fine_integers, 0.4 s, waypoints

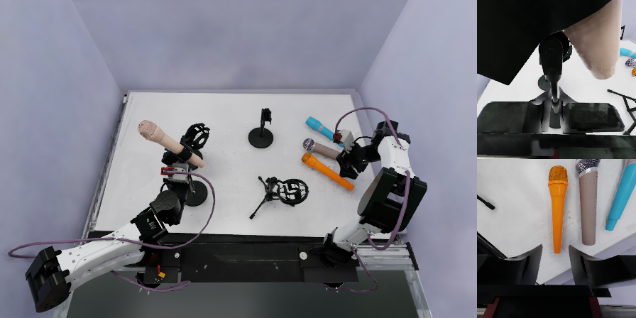R 299 -394 114, 28 39 -88, 79 -62 -2, 57. L 248 182 190, 99 -11 -6, -11 -99 -1, 10. Camera -156 9 966, 50 0 -87, 0 -100 0
29872,-39400,11413,-25542,-12364,-6427,5667,24786,18182,19037,22313,-1357,21106,1004

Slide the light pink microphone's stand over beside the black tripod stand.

30105,-39608,12257,-25679,-12559,-6706,5704,24259,4061,19702,23231,1784,22293,0
